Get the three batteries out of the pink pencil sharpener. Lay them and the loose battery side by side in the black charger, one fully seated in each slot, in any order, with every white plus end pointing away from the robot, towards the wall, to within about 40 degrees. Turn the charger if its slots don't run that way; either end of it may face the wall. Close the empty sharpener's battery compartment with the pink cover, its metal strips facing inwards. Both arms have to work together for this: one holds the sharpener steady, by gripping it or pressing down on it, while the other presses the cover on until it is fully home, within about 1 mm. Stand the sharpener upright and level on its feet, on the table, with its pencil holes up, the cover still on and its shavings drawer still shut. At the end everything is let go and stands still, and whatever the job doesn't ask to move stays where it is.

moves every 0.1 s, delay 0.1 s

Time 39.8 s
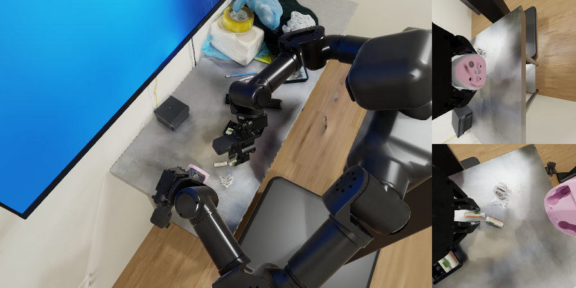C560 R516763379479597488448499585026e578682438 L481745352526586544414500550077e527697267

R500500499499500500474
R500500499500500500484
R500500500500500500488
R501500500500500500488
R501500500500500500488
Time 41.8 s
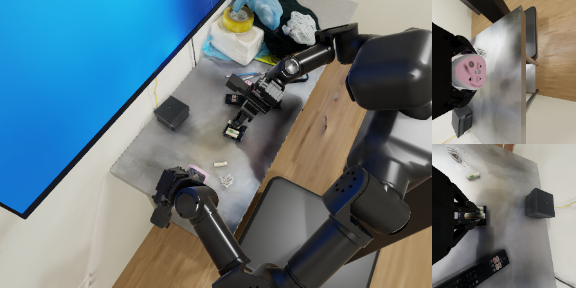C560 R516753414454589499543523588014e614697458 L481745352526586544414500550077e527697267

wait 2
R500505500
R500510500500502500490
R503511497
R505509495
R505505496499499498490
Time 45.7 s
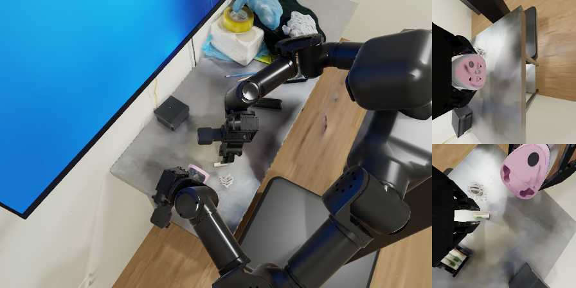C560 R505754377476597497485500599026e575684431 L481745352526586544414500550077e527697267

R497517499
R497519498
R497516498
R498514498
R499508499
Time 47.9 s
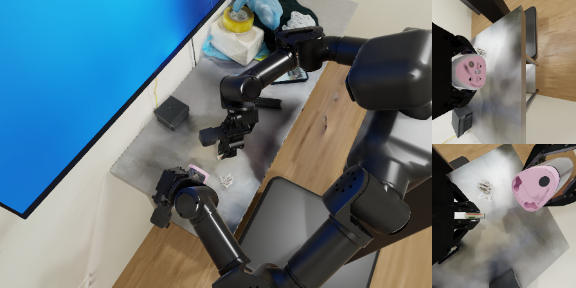C560 R505752382475596489447496585014e574675436 L481745352526586544414500550077e527697267

R510496533507448506490e513452539
R514496538509442507490e519447542
R519497542511437506490e524449541
R524499544512435505490e527458537
R524501545512438505490e525470530
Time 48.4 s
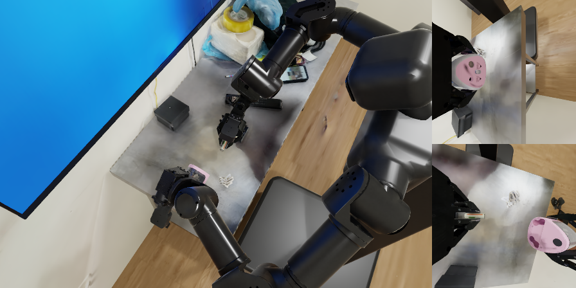C560 R508751393477594476403480515014e580660449 L481745352526586544414500550077e527697267

R521502544510444505490e520482521
R516502540509448505490
R512500538508450505490
R509500536507455505490
R507500533506458505490e493506493
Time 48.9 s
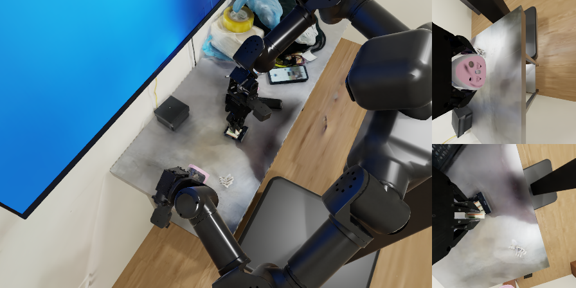C560 R517752408491596475428476435014e586654455 L481745352526586544414500550077e527697267

R504503524504476503490e496508496
R501505515501491501490
R501503506500496500490
R499500502
hold
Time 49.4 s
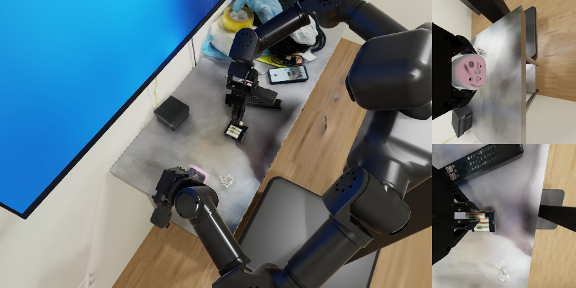C560 R519753418496597478454478414014e584656454 L481745352526586544414500550077e527697267

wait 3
R499504500
R498509501
R501510500
R504508498
R505505497499500499490
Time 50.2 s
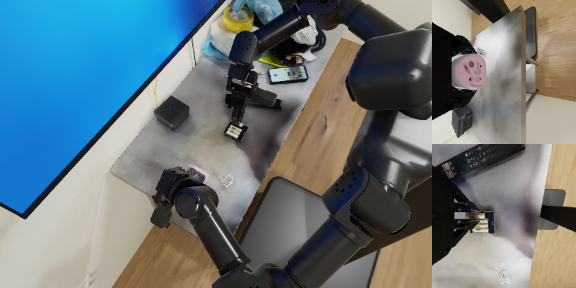C560 R520757417495597478454478414014e583658452 L481745352526586544414500550077e527697267

R505503498498500497490
R503502499496499493490
R501502500495498491490
R499503501496498492490
R499504502497499493490
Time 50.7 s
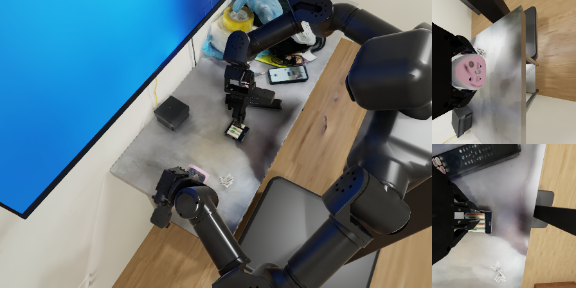C560 R521757417507595471454477414014e579662448 L481745352526586544414500550077e527697267

R499503501499500496514e494517488
R499502501500500499508e500509498
R499500498499500500506
hold
hold
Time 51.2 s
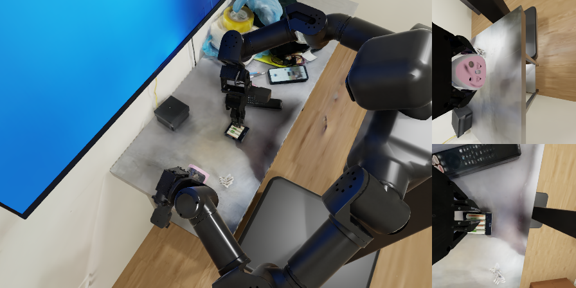C560 R521758417511595470454478414021e577667444 L481745352526586544414500550077e527697267

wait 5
R500491500
R500482501
R503482519504504502500
R508487534507507504500e527480535
R517493553511509505512e539481542
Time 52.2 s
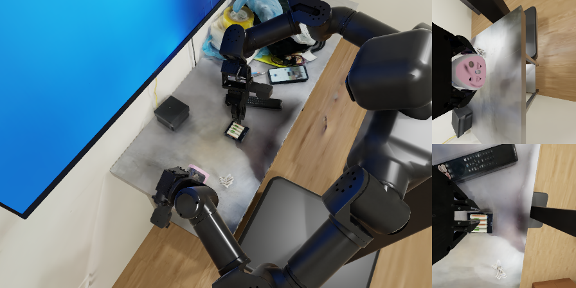C560 R522753421509596473451480415021e581662449 L481745352526586544414500550077e527697267

R520496563513512506512
R522497569515513506517
R523498570515513505511
R521499564513512505513
R520500560513511505509e538500518
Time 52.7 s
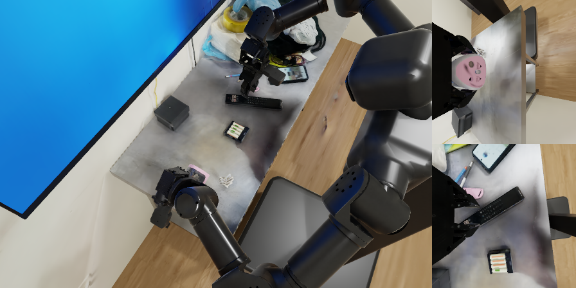C560 R532752454496600497435495424041e601655466 L481745352526586544414500550077e527697267

R514504541508506503506e525505511
R508509522502503502500
R503507509
R502502504
hold
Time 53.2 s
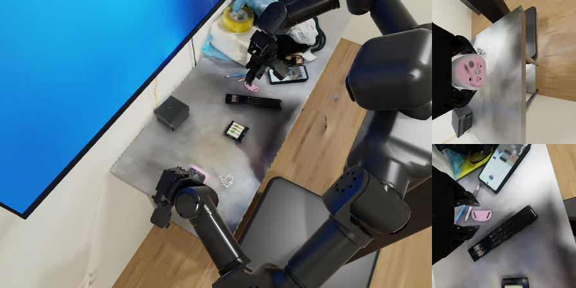C560 R538754469492599507429500430048e611656470 L481745352526586544414500550077e527697267

hold
R499507501500499500500
R498514502500497500500
R500520502500497499500
R500521502500498499500
R500518501
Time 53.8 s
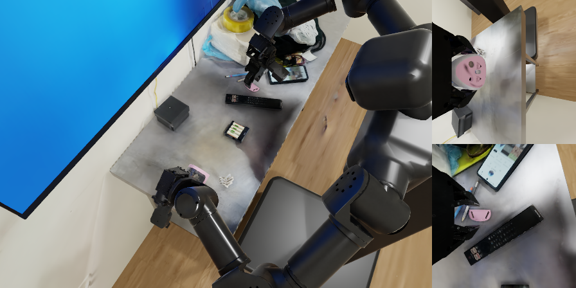C560 R537760470492599507431499428048e608658470 L481745352526586544414500550077e527697267

R501515501
R501509501
R501504501
hold
hold
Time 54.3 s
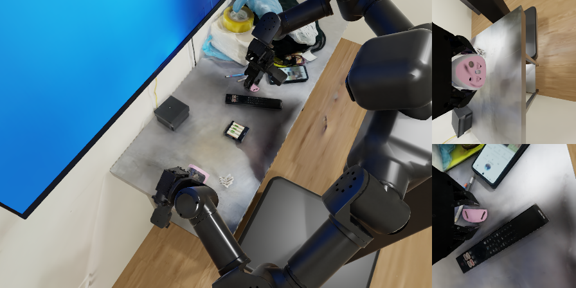C560 R537764470492599507432500427048e606660469 L481745352526586544414500550077e527697267

R500500500501500500477
R500500500501500500477
R501500500500499500484
R501501501500500500493
R501501501500500500493
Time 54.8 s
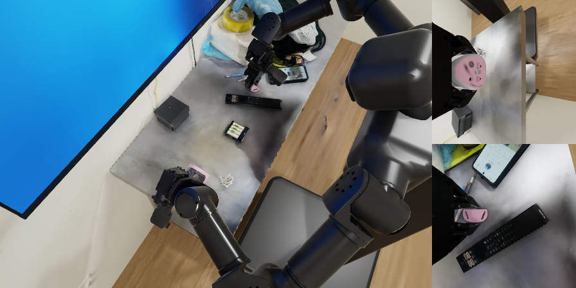C560 R536764470492599507432500427033e607660469 L481745352526586544414500550077e527697267

R501501500500500500493
R506498500
R512496499
R517496498
R517496498
R515499498
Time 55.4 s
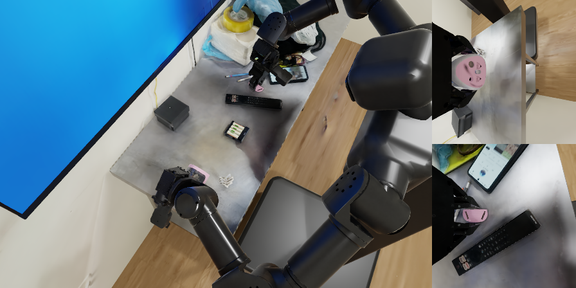C560 R543764469493599507432500427033e612659471 L481745352526586544414500550077e527697267

R511502498
R505501499500500500516
R501499499500500500516
R500499499500500500513
R499499499
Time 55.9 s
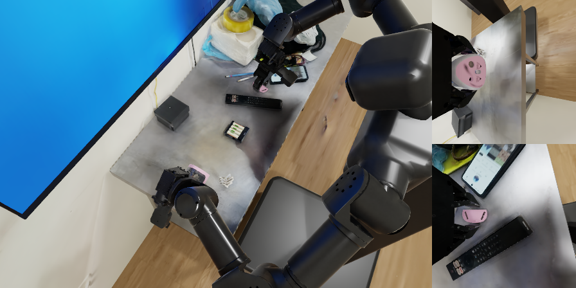C560 R546764469493599507432500427045e615659472 L481745352526586544414500550077e527697267

R498499500
R499499500
R499499500
R499491499
R499483499
R498481500502507501500
R497483501504515501500
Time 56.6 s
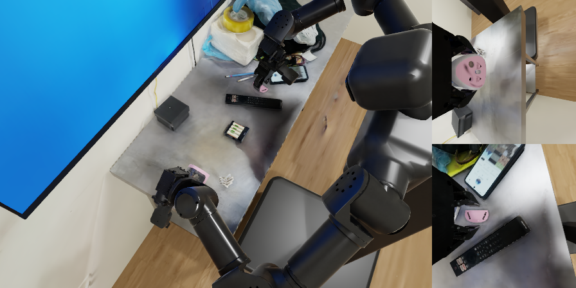C560 R546760470493599509428502430048e617658472 L481745352526586544414500550077e527697267

R499491499508529501511
R498496499511540501511
R501500494511541501515
R501501494507526500510e493515497
R500500493507529500506e486518494
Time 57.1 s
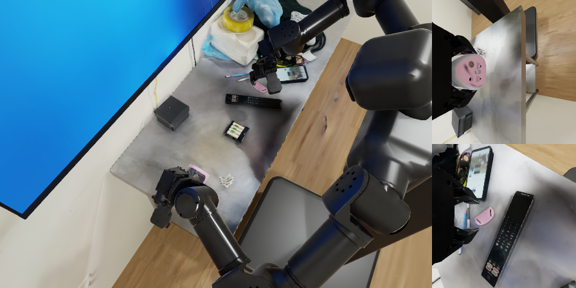C560 R546757470503596527402508482064e615661471 L481745352526586544414500550077e527697267

R500500497511542501510
R499501492512546501508
R499501493512544500512
R498501494512541500508
R497501496508529501508
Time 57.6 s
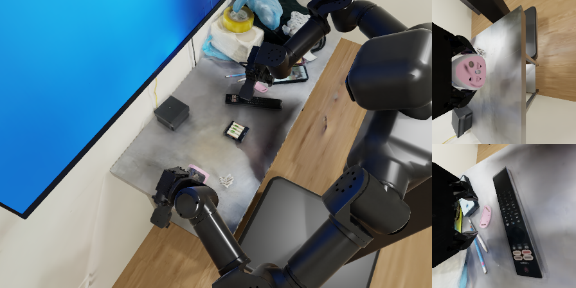C560 R547756470529589536419503559078e601669464 L481745352526586544414500550077e527697267

R498501497505518501500
R500500500502508500500
hold
hold
hold
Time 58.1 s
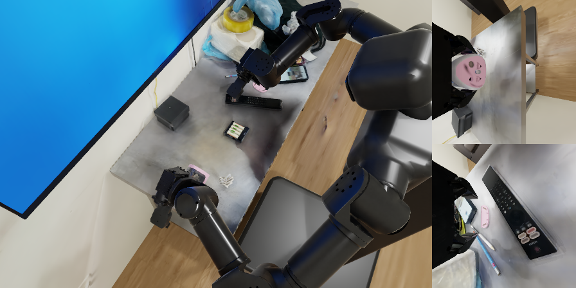C560 R546756469534588534429500570082e592673457 L481745352526586544414500550077e527697267

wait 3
R501505502504500496500
R501510503508500492500
R502514505511500491500
R504516507511500490500
R506515507507500494500
R505512506503499498500
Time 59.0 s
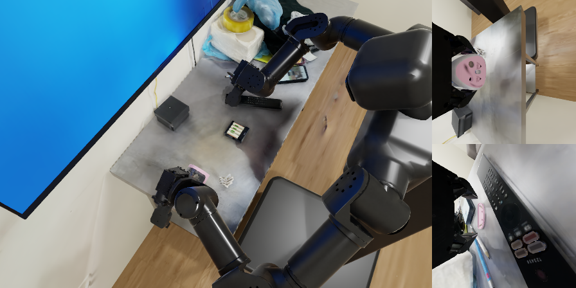C560 R548763472546576546429500570082e585676450 L481745352526586544414500550077e527697267

R503506504e499500499
R501502502e498497499
R498498501
hold
hold
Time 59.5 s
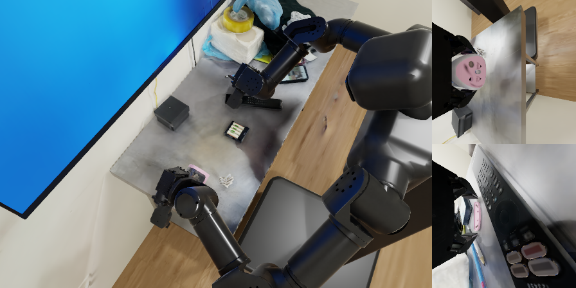C560 R549764473546575547429500570083e584677449 L481745352526586544414500550077e527697267

R499499500500500500477
R499499500500500500477
R499500500500500500484
R501501499500500500491
R501501499500500500491
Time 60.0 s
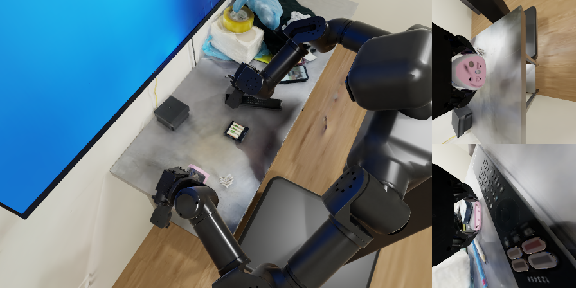C560 R549764473546575547429500570070e584677449 L481745352526586544414500550077e527697267

R501501499500500500491
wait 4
R500492500
R500483500
R494470496497500503490
R489462492495499505490
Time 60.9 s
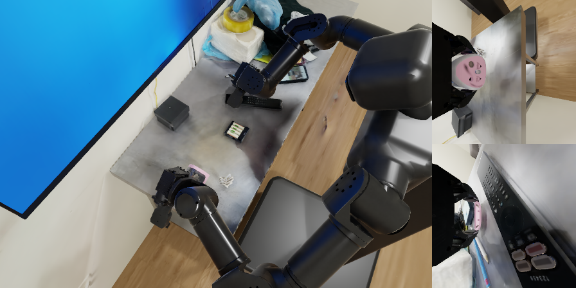C560 R549760472546576546429501570070e585675450 L481745352526586544414500550077e527697267

R480473479489498509490
R473488469484498512490
R471496464481498513490e510500509
R472499462481498514490e511505508
R471498462481497514490
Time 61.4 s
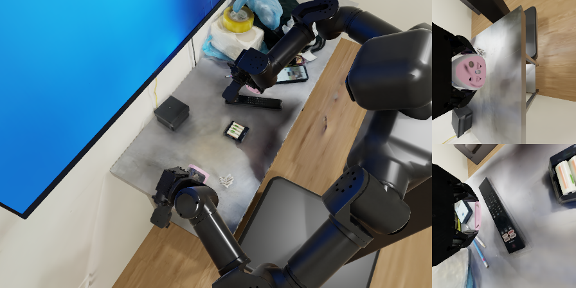C560 R537753456527593524425505566070e590670457 L481745352526586544414500550077e527697267

R472499462481497513490
R473499463481498513490
R473499462481498513490
R473499463480498513490
R473499463480498513490
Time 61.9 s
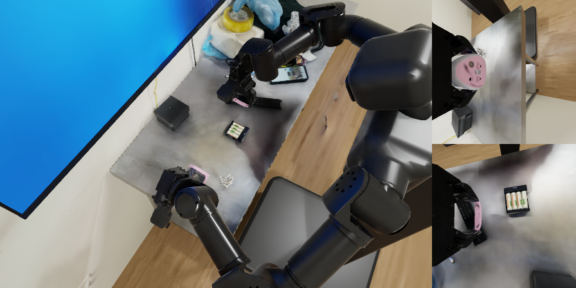C560 R523753436503600492420508559070e595679458 L481745352526586544414500550077e527697267

R473499464481498512490
R473499464481498512490
R473499464481498513490
R474499464481498513490
R474499464481498512490
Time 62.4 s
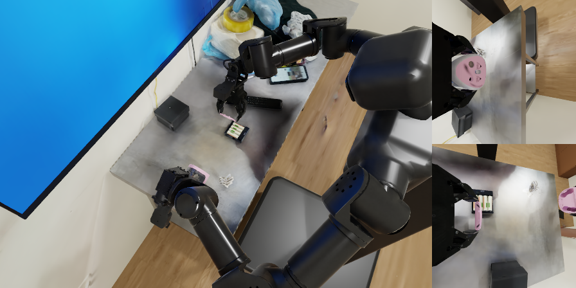C560 R510753419484591461415507553070e599689455 L481745352526586544414500550077e527697267

R473499464481498512490
R473500465482498512490
R474500465482498512490
R474500465481498512490
R474500465481498512490
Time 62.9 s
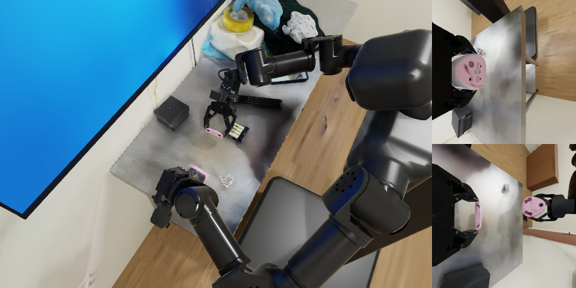C560 R495751398467564430411503545070e597700444 L481745352526586544414500550077e527697267

R475506467483499510490
R476511468485499509490
R484519477491499505490
R491526487
R496521496
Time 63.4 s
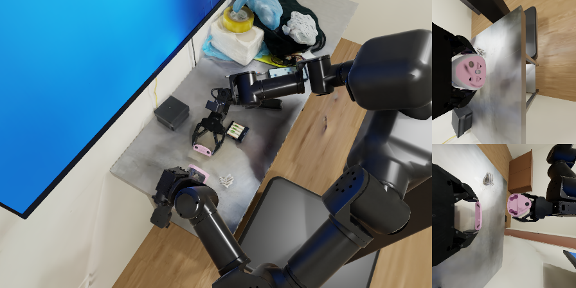C560 R486757384462543418409500542070e589705429 L481745352526586544414500550077e527697267

R498513500
R498505501501500500518
R498501501501500500518
R498499501501500500514
R499499502
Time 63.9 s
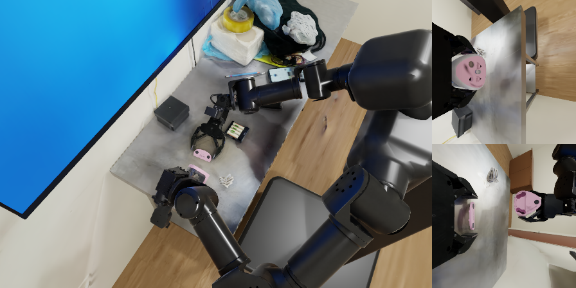C560 R485762383462543418409500543087e584704423 L481745352526586544414500550077e527697267

R499498502
R499499502
R499500502
R500492503
R502483505
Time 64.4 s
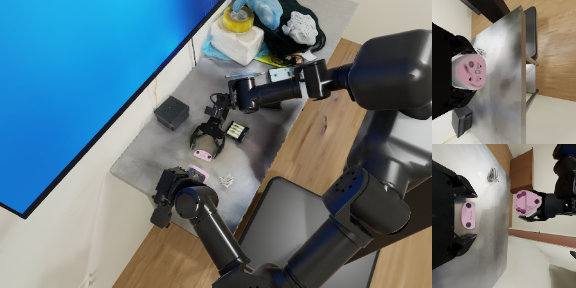C560 R485761383462544419409500543087e585703426 L481745352526586544414500550077e527697267

R503485506512500495500
R503493505523500489500e502481532
R502489501532498487500e483466520
R503493503540497484500
R500491500530498488500
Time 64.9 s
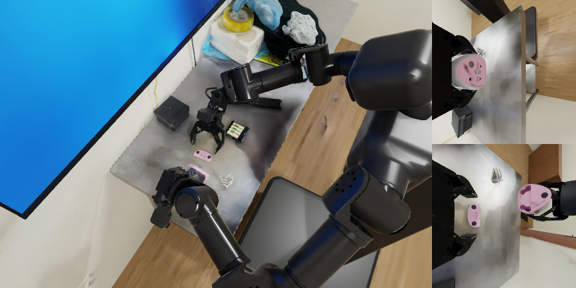C560 R487759388473577442410502544087e585697435 L481745352526586544414500550077e527697267

R498491497519498493500
R500499503510500496500
hold
hold
hold
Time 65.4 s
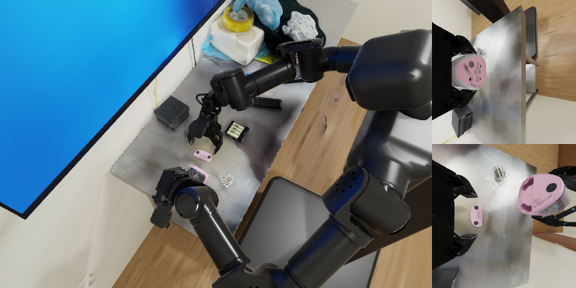C560 R486757387482591462410500543087e576688430 L481745352526586544414500550077e527697267

hold
R499505497497500502500
R498510494494500503500
R499516492493501502495
R498518491493501502495
R498515491495501501494
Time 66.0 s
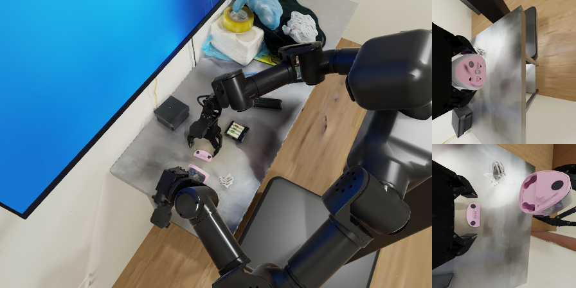C560 R485761385478587456410499543085e577691429 L481745352526586544414500550077e527697267

R499512492
R499506494
R500502497
hold
hold
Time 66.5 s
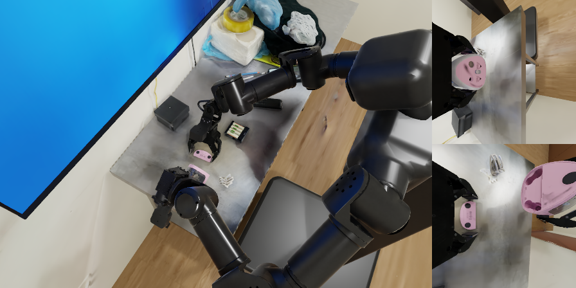C560 R485765383478586454410500544081e577693427 L481745352526586544414500550077e527697267

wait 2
R500500499500500500480
R499500499500500500480
R500500499500499500485
R502501499500499500491
R501501500500500500491
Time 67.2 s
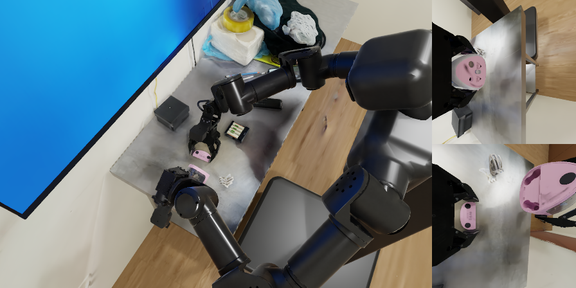C560 R484764382477586453410500543070e577693427 L481745352526586544414500550077e527697267

R501501500500500500491
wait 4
R500492501
R501483501
R503471507491499504490 L503500508503498499490
R504462512483497508490 L505500517506497497490e509520512
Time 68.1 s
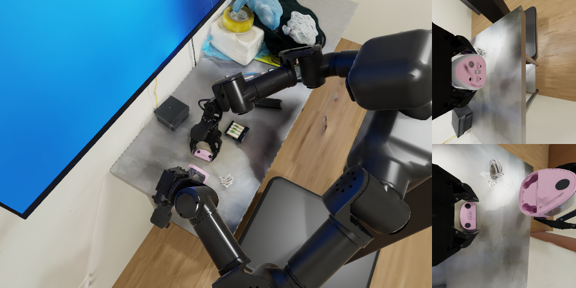C560 R486761382478584451410501543070e579693429 L481745352526586545413500550077e527698268

R507466522480498508490 L511500532511496495490e514532522
R509469519479497509490 L514501543515493492490
R509471518479497509490 L514501546516492492490
R509472520479498508490 L514500547517493492490e523534534
R509471521479498509490 L515500546516493492490e528536540
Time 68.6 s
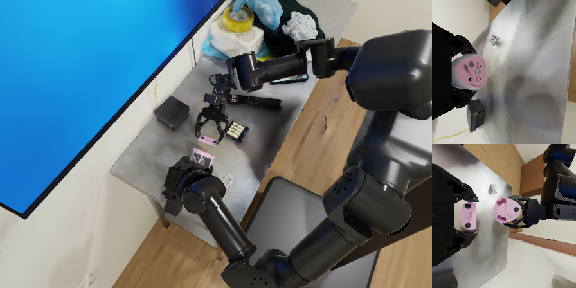C560 R491745390471557423407502536070e591698442 L487745371528571565409499541077e534710278

R509472521479498509490 L516500546517493491490
R507473516480498508490 L510500534513494494490
R505474511482499507490 L507501523508496495490e518515525
R499481497489500505490 L503500510504498498490e513510519
R494488487495500503490 L502498504
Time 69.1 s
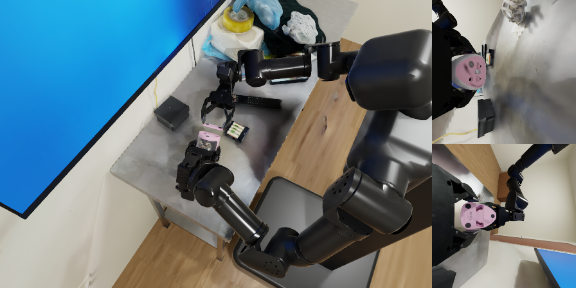C560 R495732397469523408405501532070e597702443 L493745389529551581405502532077e545722293

R495491488
R497494496
R498496501
R498496501
R498496501
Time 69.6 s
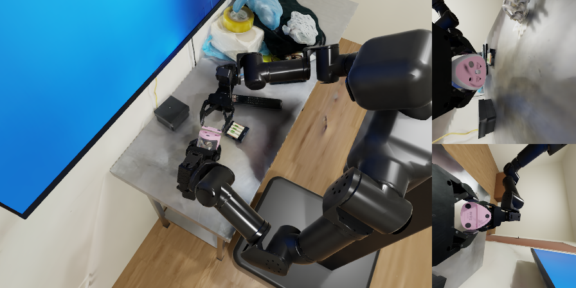C560 R495730394469521407405501532070e596703441 L493745389528551581405501532077e546723294

R499497501
R499498501
hold
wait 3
R499502496
R498505493501499500490
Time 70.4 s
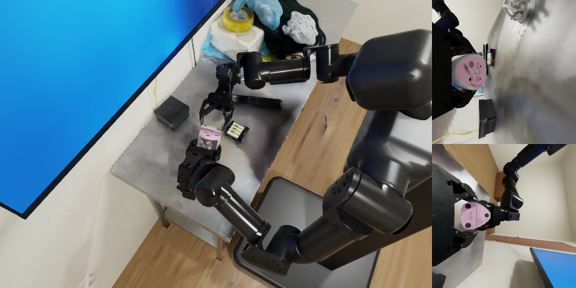C560 R494730394469521407405500532070e596703441 L493745389528551581405501532077e546723294

R499507492
R499507494
R500506495
R500507495
R500506496501500499514
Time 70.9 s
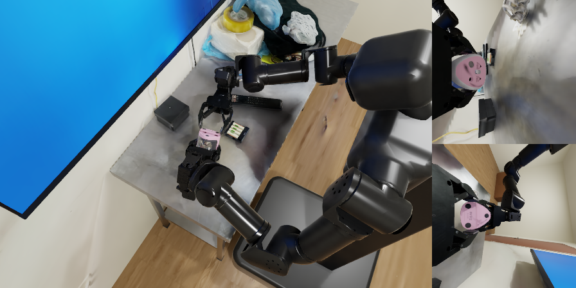C560 R493731391470521407405499531070e594703439 L492745389528551581405501531077e546723294

R500504498500500499510
R501503499500500499507
R501502499
R501502499
R501502499
R501502499
R502498503
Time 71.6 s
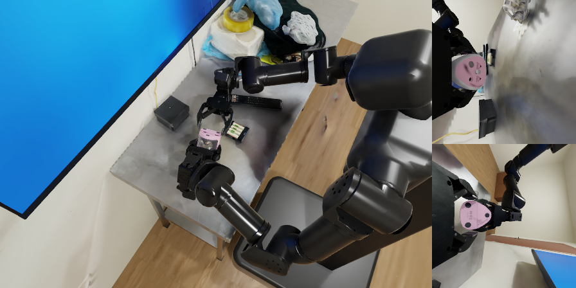C560 R493732391470521407405500531079e594703439 L493744389528551581405501532077e546723294

R502494507
R502492510500500500494
R502491510500500501494
R500496504500500501468e501495507
R498502498500500500471e498496502
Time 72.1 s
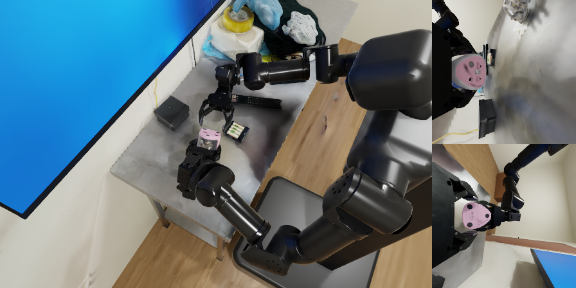C560 R494730393470521407405500531071e595703441 L493745389528551581405501532077e546723294

R499506495501500500480
R498505495501500500495
R499504495
R500503496
R500501498
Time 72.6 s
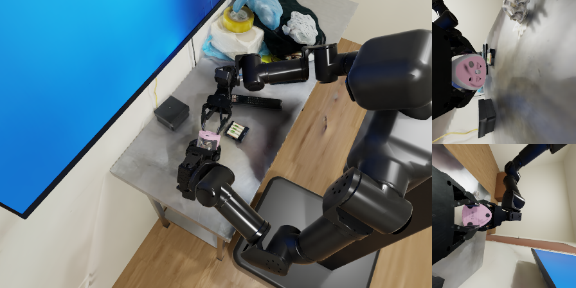C560 R493732392469522407405500531047e595702441 L493745389528551581405502532077e546723294

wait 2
R502495506
R504489512
R508486526
R510485537
R519493539504507497500
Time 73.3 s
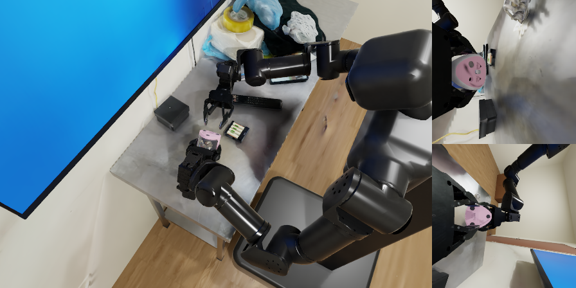C560 R497728400470522407405501530047e601700447 L493744389528551581405501532077e546723294

R527499534507513493500
R537504520511519488513
R533505507511516489513
R543505500515519486509
R530505501511515489500
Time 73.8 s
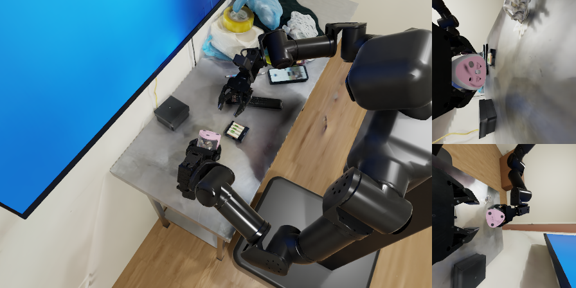C560 R510731410451544425419509558058e621696461 L493744389528551581405501532077e546723294

R538502500513517488511
R528504503511517489511
R533501499511516489508e511503499
R529504502511516489500e505508496
R537502498513517487508
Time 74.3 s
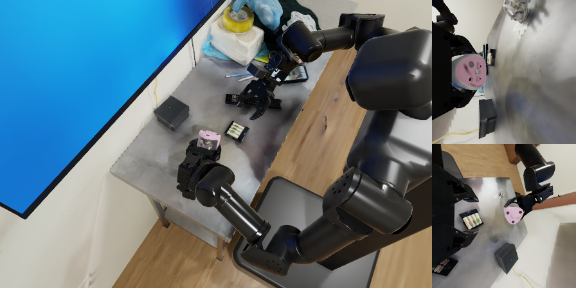C560 R528735412445572458447509584069e631693465 L493744389528551581405501532077e546723294

R541504503516524484508
R536502501513520487508
R533502502512516488505e490496501
R523501502508510492500e494492504
R512500502505504496500
